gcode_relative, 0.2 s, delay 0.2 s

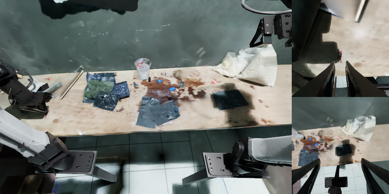R 274 -359 320, 49 -1 -87, -2 -100 0, 98. L 210 492 40, -1 -2 -100, 1 -100 2, 27. Camera -90 -9 559, 58 4 -81, 2 -100 -3

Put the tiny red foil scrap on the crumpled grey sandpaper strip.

T2 G91 G1 X-0.2 Y0.0 Z-5.0 A0.1 B-0.3 C0.3 S27.1
